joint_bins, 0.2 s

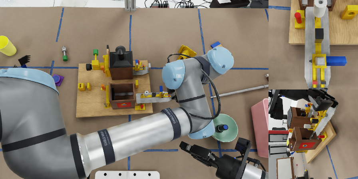R joints -9 -100 112 5 52 102, 208 -195 175, 47 77 -43, -22 -36 -90, 27. L joints -23 -182 -29 -91 -102 195, 428 -202 69, -1 20 -98, 100 7 0, 23. Camera 187 -18 796, 35 -1 -94, 0 -100 1

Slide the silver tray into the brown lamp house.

128 128 128 128 128 128 79 128 128 127 128 128 128 0
